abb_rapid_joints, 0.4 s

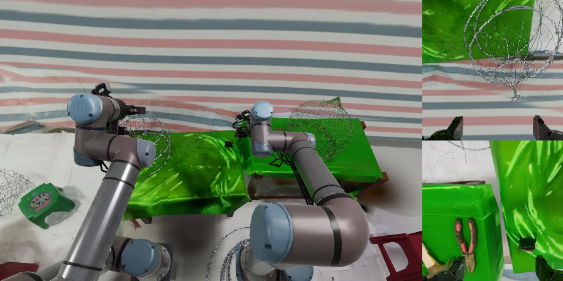R joints 90 -87 114 -132 -90 1, 540 -138 182, 27 0 -96, 0 100 0, 88. L joints 82 -114 113 -130 -85 -5, 485 365 423, 67 0 -75, 0 100 0, 87. Camera -88 26 1076, 56 2 -83, 5 -100 1
T_ROB_R: MoveAbsJ [89.9,-87.0,113.5,-131.7,-89.9,0.7], vmax, fine, tool0;
T_ROB_R: g_MoveTo 87.6;
T_ROB_L: MoveAbsJ [82.4,-114.0,113.0,-129.9,-85.0,-5.0], vmax, fine, tool0;
T_ROB_L: g_MoveTo 87.2;

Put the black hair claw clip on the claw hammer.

T_ROB_R: MoveAbsJ [98.0,-65.9,102.4,-136.2,-91.1,8.7], vmax, fine, tool0;
T_ROB_L: MoveAbsJ [82.2,-114.0,112.8,-129.8,-84.9,-5.1], vmax, fine, tool0;
T_ROB_L: g_MoveTo 87.6;
